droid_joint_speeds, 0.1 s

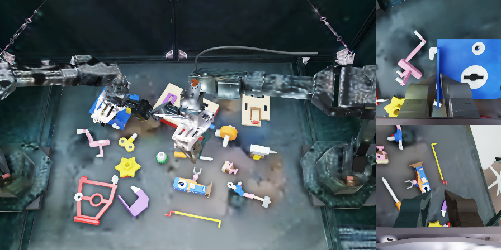R joints -15 15 -3 31 84 9, -5 -49 178, -52 3 -86, -76 45 47, 20. L joints 28 11 21 4 71 47, 169 203 73, -6 24 -97, 93 -33 -14, 4. Camera -313 -21 961, 45 -1 -89, -1 -100 1

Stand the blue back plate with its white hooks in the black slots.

[-0.51, -0.09, 0.02, 0.43, 0.20, -0.69, 0.65, -0.82, -0.35, 0.09, 0.37, 0.44, -0.96, 1.00]
